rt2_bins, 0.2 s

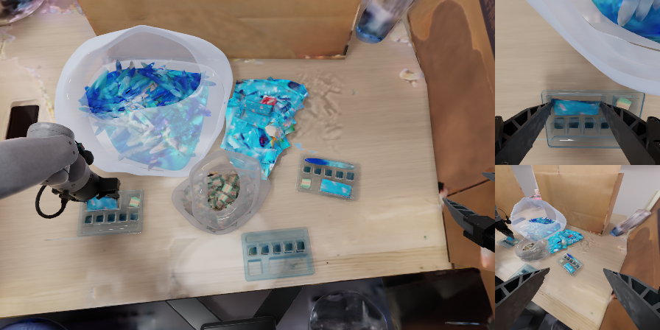R 251 -394 330, 74 31 -59, 40 -92 2, 82. L 405 296 22, 0 1 -100, -3 -100 -1, 72. Camera 94 -31 848, 41 -4 -91, -10 -99 0

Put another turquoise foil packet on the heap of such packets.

0 128 128 128 128 128 128 1 128 127 139 128 128 128 46
